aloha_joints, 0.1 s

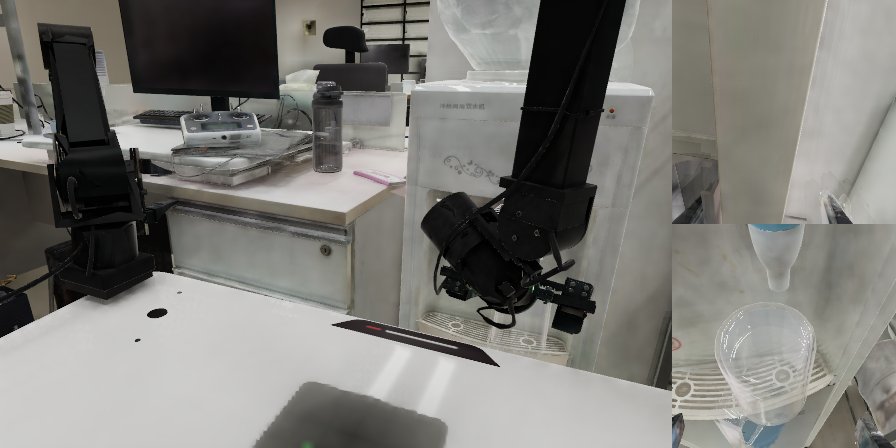R joints 60 121 32 30 55 54, 271 -107 -51, 85 -14 -51, -17 -98 -1, 87. L joints 55 148 62 83 68 -93, 384 584 -7, 98 -20 -8, 10 9 99, 53. Camera -304 -110 230, 86 40 -33, 42 -91 0
[0.959, 2.578, 1.084, 1.450, 1.179, -1.616, 0.60, 1.053, 2.104, 0.558, 0.530, 0.962, 0.937, 1.00]

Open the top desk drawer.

[0.981, 2.562, 1.072, 1.549, 1.242, -1.639, 0.57, 1.030, 1.914, 0.434, 0.555, 0.923, 0.794, 1.00]
